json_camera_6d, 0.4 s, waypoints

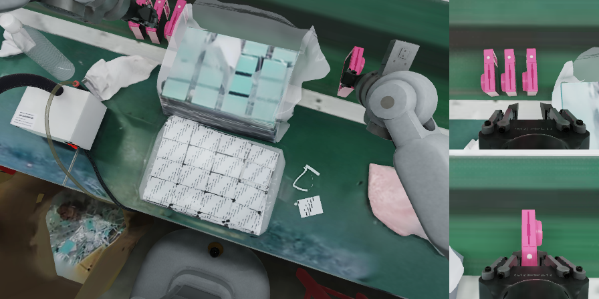R 319 -183 720, 16 -37 92, 96 28 -6, 23. L -176 -297 675, 13 -18 97, 96 28 -7, 36. Camera 755, -1 -22 -98
{"right": {"position": [0.319, -0.183, 0.720], "rotation": [0.232, -0.887, -0.399, 0.959, 0.277, -0.060], "gripper": 0.023}, "left": {"position": [-0.176, -0.297, 0.675], "rotation": [0.257, -0.943, -0.210, 0.958, 0.277, -0.073], "gripper": 0.036}}

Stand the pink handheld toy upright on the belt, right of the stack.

{"right": {"position": [0.325, -0.192, 0.761], "rotation": [0.235, -0.891, -0.388, 0.957, 0.281, -0.066], "gripper": 0.010}, "left": {"position": [-0.176, -0.297, 0.675], "rotation": [0.257, -0.943, -0.210, 0.958, 0.277, -0.074], "gripper": 0.037}}
